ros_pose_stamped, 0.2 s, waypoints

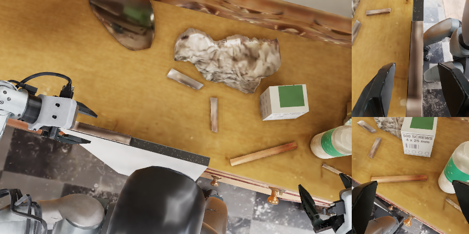R 181 -263 188, 67 45 -59, 52 -85 -7, 78. L 154 195 190, 2 -75 -66, -100 -7 4, 46. Camera 101 3 897, 17 5 -98, 29 -96 0
right_pose: {position: {x: 0.1812, y: -0.2627, z: 0.1877}, orientation: {x: -0.863, y: -0.224, z: -0.428, w: 0.151}}
right_gripper: {position: 0.0779}
left_pose: {position: {x: 0.1536, y: 0.1949, z: 0.1902}, orientation: {x: 0.674, y: -0.614, z: 0.287, w: 0.294}}
left_gripper: {position: 0.0459}

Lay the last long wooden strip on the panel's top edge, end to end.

right_pose: {position: {x: 0.1954, y: -0.2394, z: 0.1458}, orientation: {x: -0.832, y: -0.354, z: -0.382, w: 0.189}}
right_gripper: {position: 0.0741}
left_pose: {position: {x: 0.1458, y: 0.1788, z: 0.2042}, orientation: {x: 0.683, y: -0.599, z: 0.309, w: 0.282}}
